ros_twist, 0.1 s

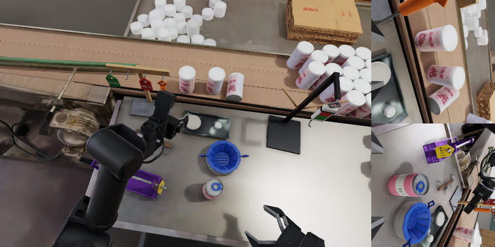R 184 -157 149, 50 71 -50, 82 -57 0, 82. L 487 113 143, 74 -28 -61, -34 -94 2, 55. Camera 156 37 785, 42 6 -90, 14 -99 0

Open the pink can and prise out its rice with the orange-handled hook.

right_twist: {linear: {x: 0.000, y: 0.000, z: 0.000}, angular: {x: 0.00, y: 0.00, z: 0.00}}
right_gripper: {position: 0.082}
left_twist: {linear: {x: -0.016, y: 0.066, z: 0.107}, angular: {x: 0.04, y: 0.17, z: 0.46}}
left_gripper: {position: 0.042}
